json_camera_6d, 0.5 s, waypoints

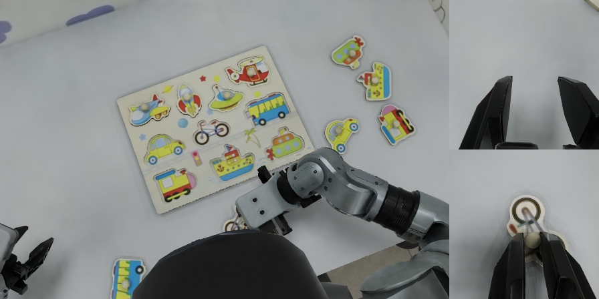R 37 115 688, -58 50 64, -48 -85 23, 12. L -287 134 616, 27 -41 87, 91 40 -10, 39. Camera 712, 0 -24 -97
{"right": {"position": [0.037, 0.115, 0.688], "rotation": [-0.657, 0.177, -0.733, -0.482, -0.846, 0.228], "gripper": 0.012}, "left": {"position": [-0.287, 0.134, 0.616], "rotation": [0.302, -0.822, -0.483, 0.913, 0.395, -0.101], "gripper": 0.039}}

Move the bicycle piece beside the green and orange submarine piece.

{"right": {"position": [0.036, 0.108, 0.663], "rotation": [-0.648, 0.177, -0.741, -0.486, -0.845, 0.223], "gripper": 0.000}, "left": {"position": [-0.287, 0.134, 0.616], "rotation": [0.303, -0.822, -0.482, 0.913, 0.396, -0.101], "gripper": 0.040}}
